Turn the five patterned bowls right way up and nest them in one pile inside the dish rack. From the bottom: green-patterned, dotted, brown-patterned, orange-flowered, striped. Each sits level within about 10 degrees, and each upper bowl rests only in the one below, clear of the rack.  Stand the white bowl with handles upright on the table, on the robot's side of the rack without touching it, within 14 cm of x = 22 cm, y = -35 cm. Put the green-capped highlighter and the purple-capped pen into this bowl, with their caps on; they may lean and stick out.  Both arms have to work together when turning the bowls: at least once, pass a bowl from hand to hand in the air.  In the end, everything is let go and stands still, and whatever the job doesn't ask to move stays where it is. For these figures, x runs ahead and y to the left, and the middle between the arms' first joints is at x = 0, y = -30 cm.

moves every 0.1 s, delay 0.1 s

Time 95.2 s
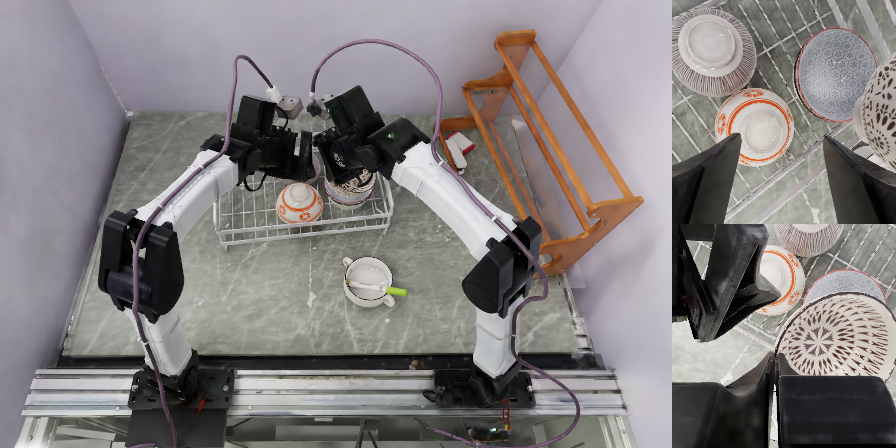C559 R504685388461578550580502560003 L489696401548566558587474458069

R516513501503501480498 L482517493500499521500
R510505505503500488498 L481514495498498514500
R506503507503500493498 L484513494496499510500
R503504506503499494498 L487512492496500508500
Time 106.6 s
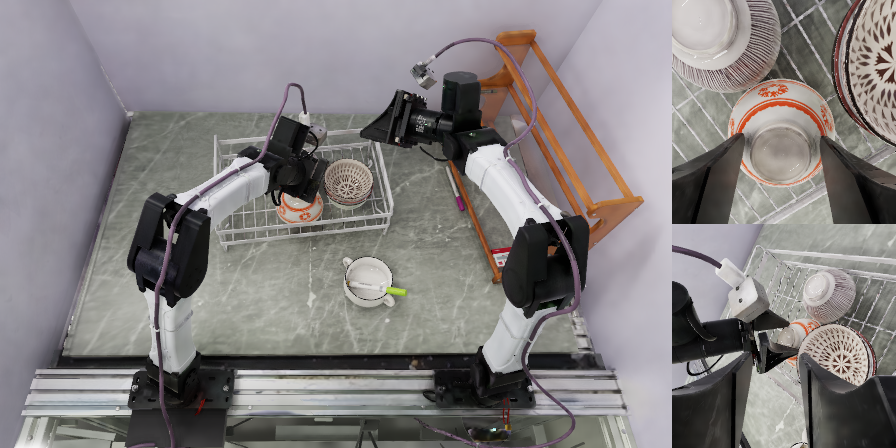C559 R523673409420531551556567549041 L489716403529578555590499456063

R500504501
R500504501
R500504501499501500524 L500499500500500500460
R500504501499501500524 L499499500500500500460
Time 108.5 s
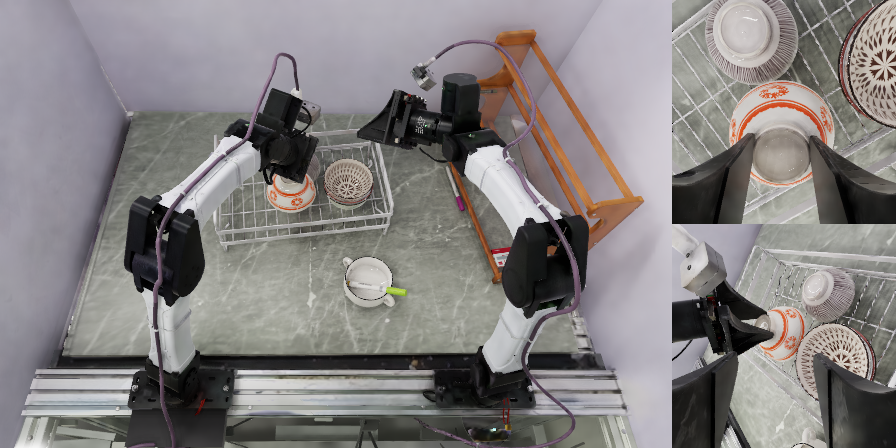C559 R523674409420531551557567548064 L484698406526579556591500458046

R500500500500500501500 L494443516497502483490
R500499501500500503500 L502457508492503475490
R499497501499500508500 L509468496488503467490
R498493502499500512500 L516467492487502461490
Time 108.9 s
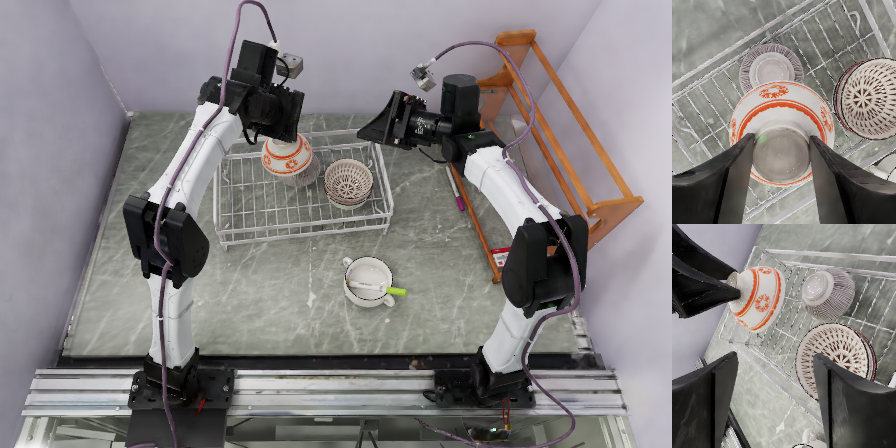C559 R522675410420531552556568547064 L480681415536573558591487460046

R498489502499500518500 L521463491487501457490
R498483502500500521500 L524458493489501455490
R497479502500500524500 L526455496490501454490
R497475502501499525500 L525454498492501453490
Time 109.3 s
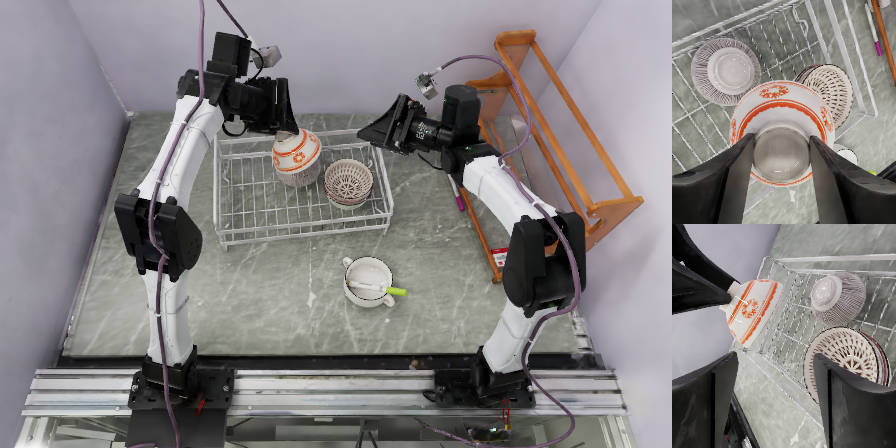C559 R522676410418522553548577542064 L482678415557566549582452470046

R496473502502499525500 L523450496493501452490
R497475503502499525500 L521442494495501451490
R497479503501499525500 L520427492499501451490
R498481503500500525500 L519414491502501450490
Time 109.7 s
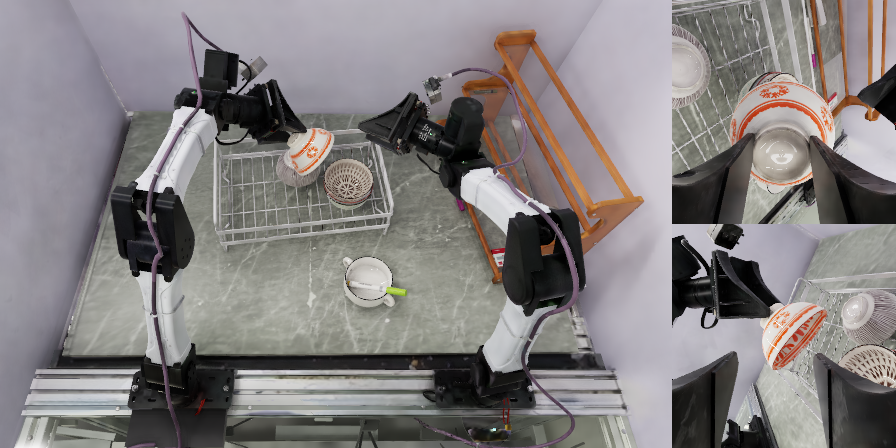C559 R521671411417503555530586541064 L487681416574550544560421489046

R499481503500500525500 L517408490504501451490
R499480503500501524500 L514410488504501452490
R499479504501502524500 L510416488505502457490
R500480504500502524500 L507421487506502461490
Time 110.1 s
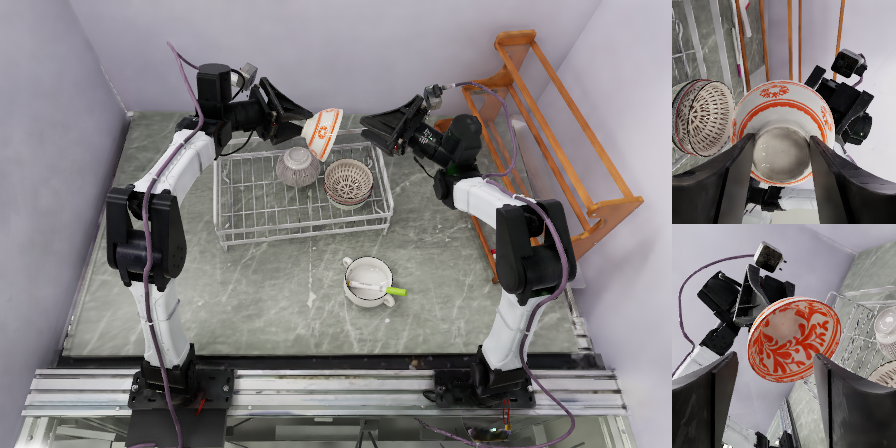C559 R520669412418486555510592539064 L492673417585522548524403502046

R500482504500503522500 L504427485508503470490
R499484503500502520500 L502433484510503477490
R497486501500502516500 L500442483511504485490
R497489501500501512500 L500452483511504491490
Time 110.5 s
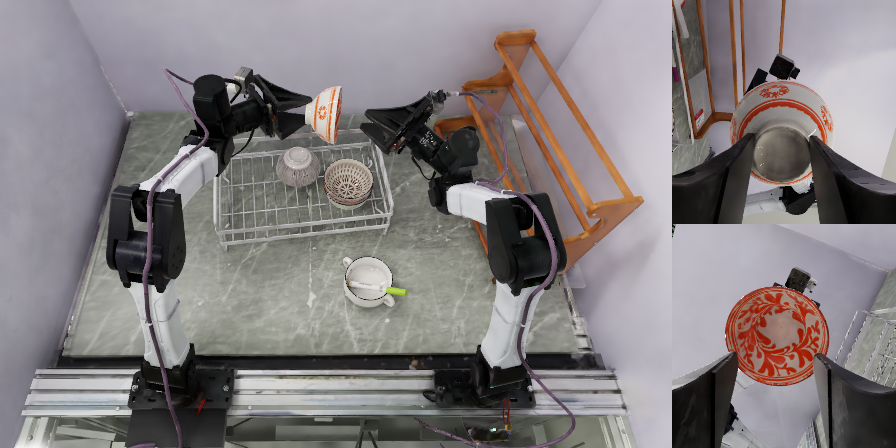C559 R521665414423471557494592538064 L493664418586501552497400506046

R498492501500501508500 L500460484510504494490
R498496501500501505500 L501465484510503496490
R497499502500501503500 L501468485509503497490
R497501502 L500471486509503498490
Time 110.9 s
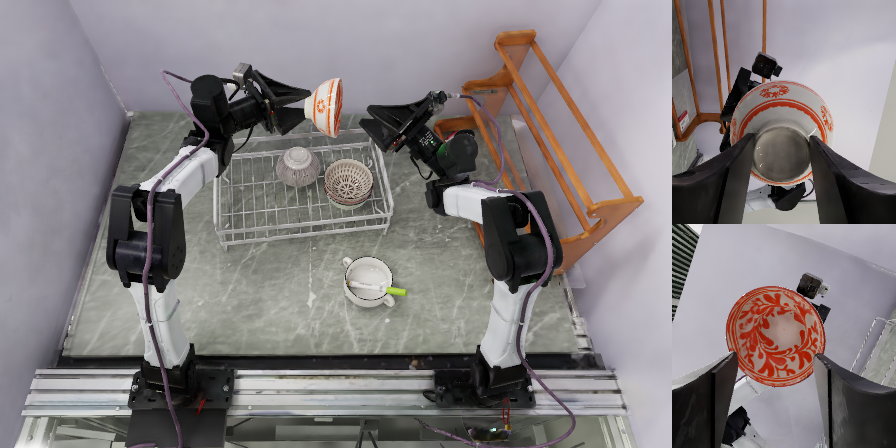C559 R521662413426465557487591539064 L493660417586495551492400504046

R496503502 L500475488508502499490
R496503502 L500484493505501500490
R497502501 L500495499
L500503504
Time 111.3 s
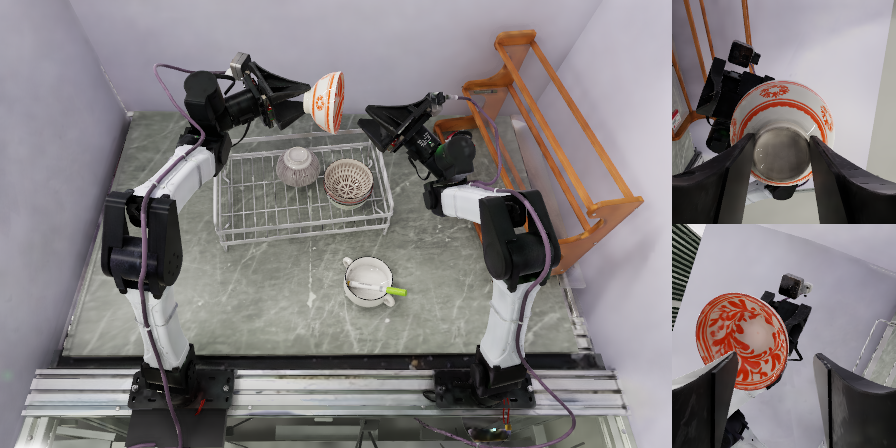C559 R520663414427464558486591539064 L493652413588489547490401496046

L500506505
L500506506
L500506506
L500506505
L500505505
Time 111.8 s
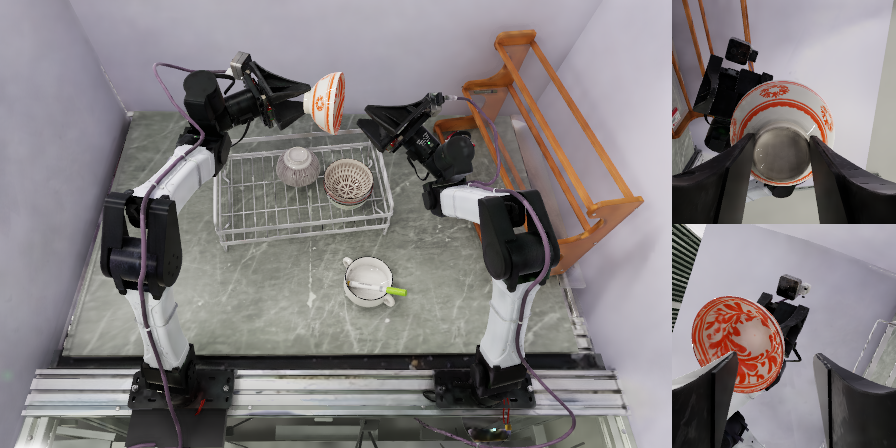C559 R520663414427464558486591538064 L493652413588490547490401496046

L500504505
L499503505
L500503504
L500504504
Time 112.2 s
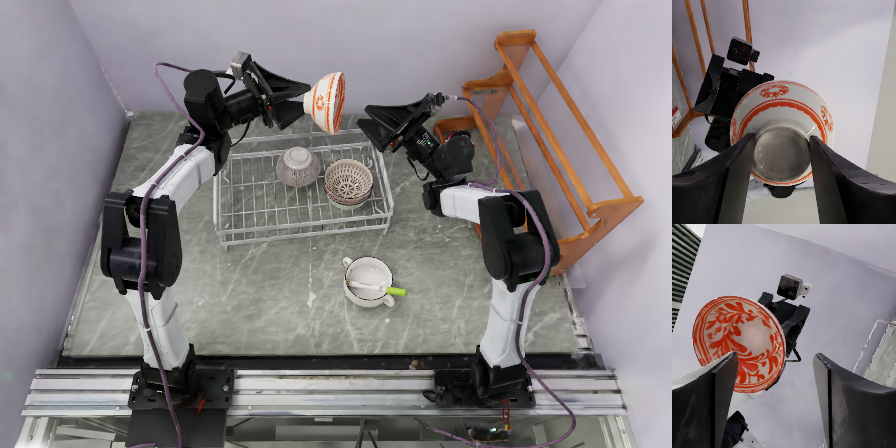C559 R520663414427464558486591538064 L493652413588490547491400497046

L500504503
L500503502
hold
hold
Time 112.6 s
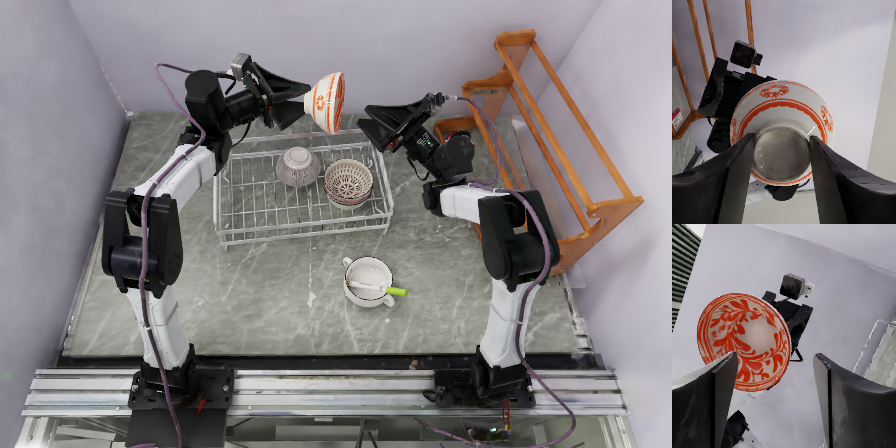C559 R520663414427464558486591538064 L493653414587491548491400497046

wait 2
R497500501
R494502501
R486504502
R478506502
R474502503
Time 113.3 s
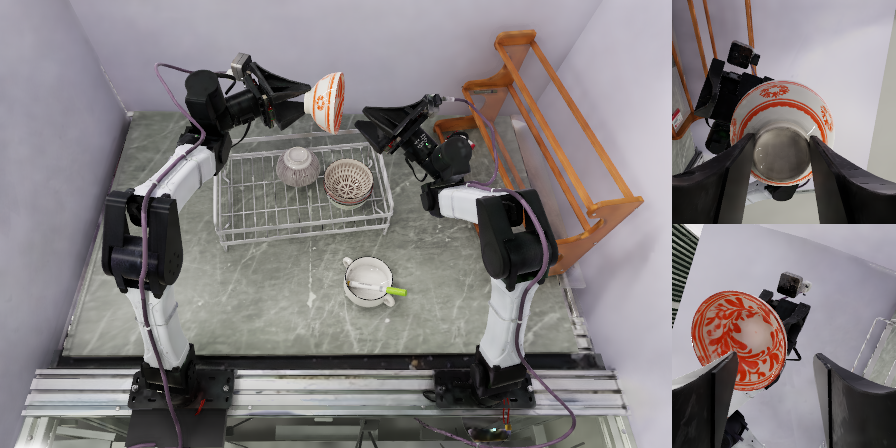C559 R518665414426465558486592537064 L493653414587491548491400497046

R474496505502500501500
R479490506502501501500
R483489508502502501500
R488492507
